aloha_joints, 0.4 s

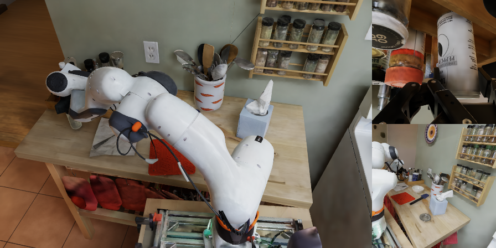R joints 67 60 -22 -65 -36 162 67, 564 716 119, 69 30 -65, -42 91 -3, 50. Camera -449 115 964, 70 5 -71, 8 -100 0
[1.177, 1.054, -0.391, -1.143, -0.626, 2.826, 1.176, 0.57]

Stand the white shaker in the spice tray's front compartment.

[1.179, 1.089, -0.409, -1.128, -0.623, 2.863, 1.213, 0.11]
